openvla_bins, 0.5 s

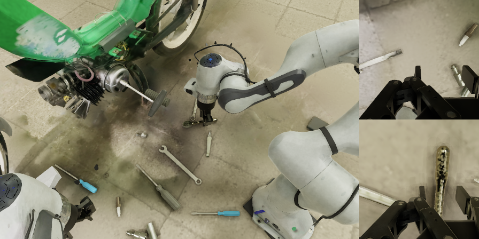R 107 0 1037, 2 55 84, 21 81 -54, 46. L -276 294 652, 0 53 85, 70 -61 38, 59. Camera 904, 0 -53 -85

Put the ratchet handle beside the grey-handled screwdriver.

128 129 130 128 128 128 133 128 128 128 128 128 128 170
